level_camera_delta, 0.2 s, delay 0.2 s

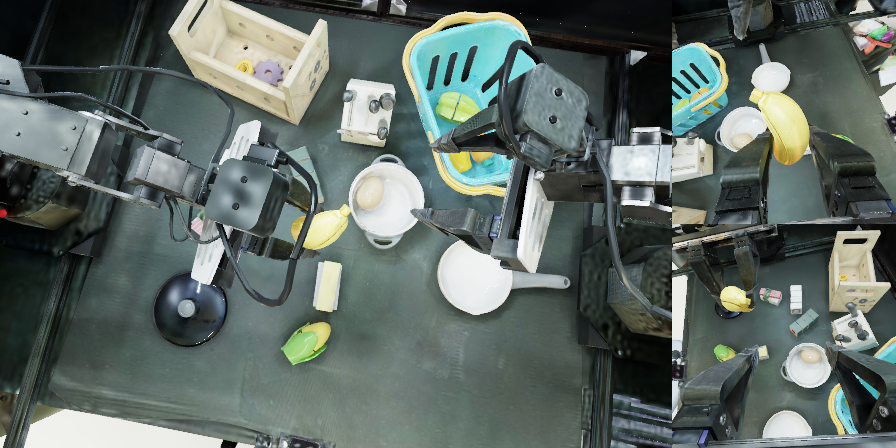R 92 402 124, -77 60 21, 32 8 94, 66. L -25 447 78, 77 61 -19, -28 5 -96, 29. Camera 699, 0 98 20, 100 0 0

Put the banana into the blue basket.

R473469474514484517501 L522474520489489481497
